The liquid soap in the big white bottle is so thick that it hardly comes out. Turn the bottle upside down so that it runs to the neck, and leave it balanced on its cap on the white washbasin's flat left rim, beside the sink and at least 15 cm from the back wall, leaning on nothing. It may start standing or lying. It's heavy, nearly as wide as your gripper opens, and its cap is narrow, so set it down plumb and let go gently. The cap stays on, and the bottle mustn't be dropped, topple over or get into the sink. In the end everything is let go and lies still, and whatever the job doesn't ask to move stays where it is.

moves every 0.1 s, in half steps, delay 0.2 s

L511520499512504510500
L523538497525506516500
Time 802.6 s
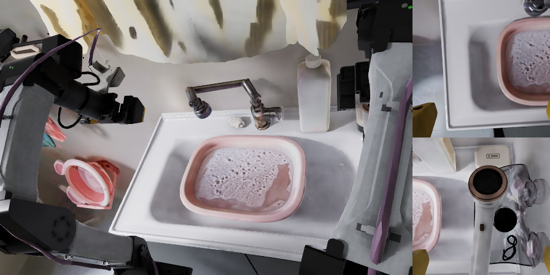C546 R544602344514586549597498475094 L411606378513590542596499472094

L546548494533514519500
L559534500541516517500
L542510516538510512500
L547508520535510506500
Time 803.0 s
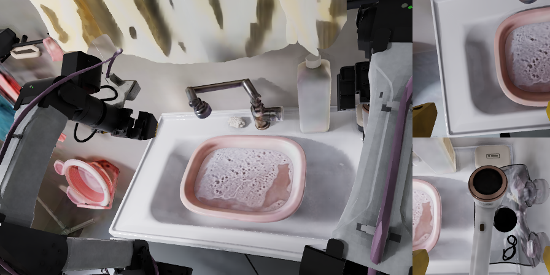C546 R544602344514586549597498475094 L417615374511588547593508464094

L556510520536512504500
L560514511531512504500
L567512507531514499500
L569506511532512497500
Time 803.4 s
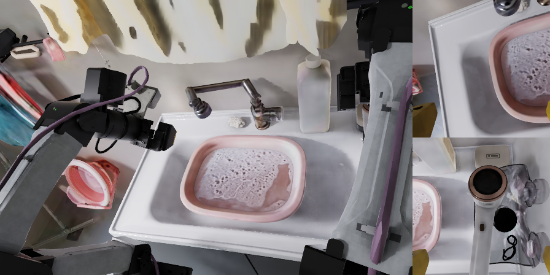C546 R544602344514586549597498475094 L426619374513581558588518455094

L573508509531514495500
L577508509530512493500
L580504510531510490500
L584502510530510489500
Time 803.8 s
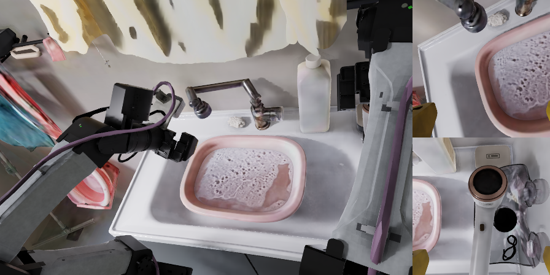C546 R544602344514586549597498475094 L438624372520574565581525447094

L585502511529508487500
L586504513528506485500
L588508512526504484500
L588506512525502482500
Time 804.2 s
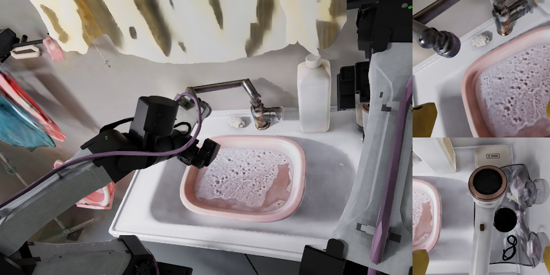C546 R544602344514586549597498475094 L452627371529565570576529442094

L591502513524500481500
L590500511523500479500
L591500513522498477500
L591500513524496476500
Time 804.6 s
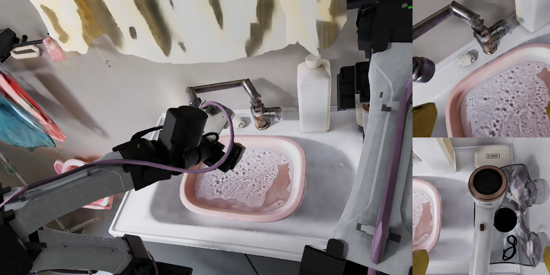C546 R544602344514586549597498475094 L466632371536557574574531440094

L591500513521494475500
L589500514521492475500
L587496515520490474500
L590488516521488471500
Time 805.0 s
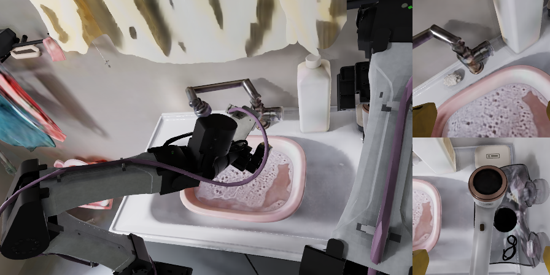C546 R544602344514586549597498475094 L481636371541549577574531441094

L594478520521486466500
L599470524521484462500
L595472526521482462500
L593476530521478462500
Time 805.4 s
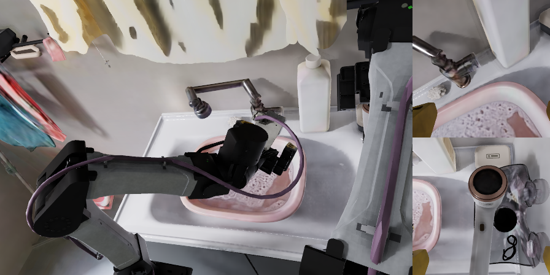C546 R544602344514586549597498475094 L494641372541541581578530445094

L589480532521476462500
L581482534519474463500
L569482536516472462500
L554482537515472465500
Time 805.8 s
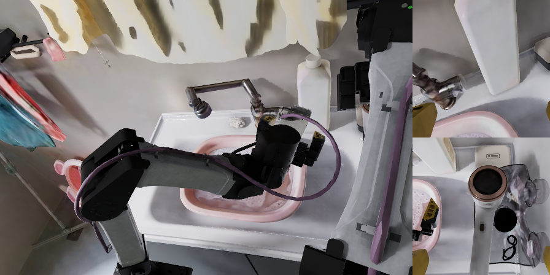C546 R544602344514586549597498475094 L510642377539529587585524454094

L543482534513474468500
L530486527509480475500
L521490523508482477500
L514492522508482480500
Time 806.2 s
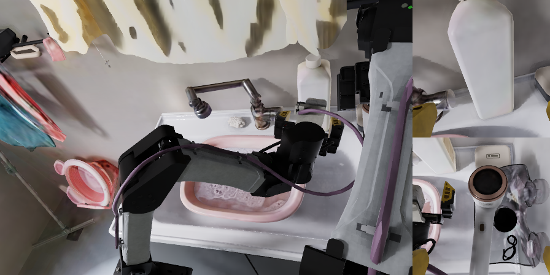C546 R544602344514586549597498475094 L519642382532518593593515465094

L512496523507484483500
L509498522504484486500
L509500520504486486500
L509500520504486486500
